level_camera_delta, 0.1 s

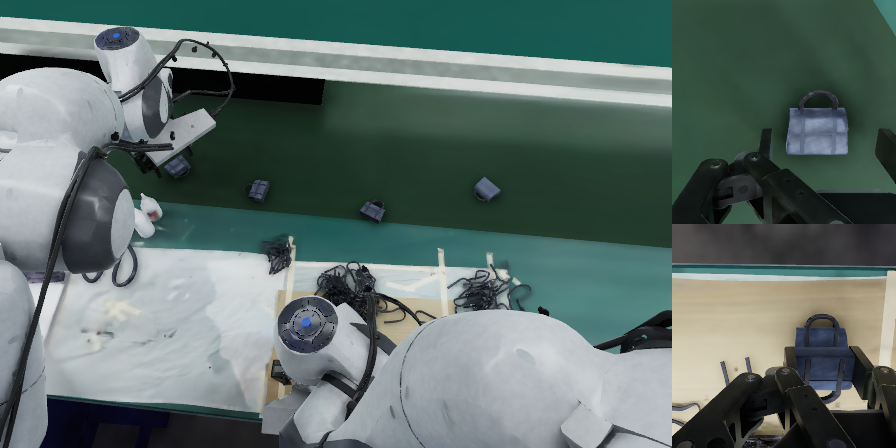R -31 920 179, 1 100 0, -100 1 10, 41. L -344 942 641, 0 100 -1, -72 -1 -69, 75. Camera 966, 0 89 47, 100 0 0

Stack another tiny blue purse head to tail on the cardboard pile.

R497511503499501501459 L498508507501500500501
